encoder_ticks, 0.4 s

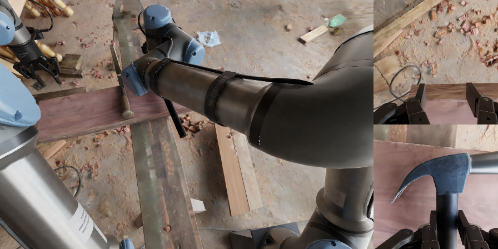R joints -53 -126 -81 -63 90 22, 634 11 79, 0 0 -100, 25 -97 0, 27. L joints -68 -133 -66 -81 93 13, 707 452 88, -17 -3 -99, 14 -99 0, 52. Camera 148 24 699, 44 -12 -89, -15 -99 6
1449,618,1124,1330,3073,2300,27,1269,540,1298,1125,3101,2191,52

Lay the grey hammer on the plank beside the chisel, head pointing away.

1449,607,1116,1350,3072,2299,0,1269,540,1298,1125,3101,2191,52
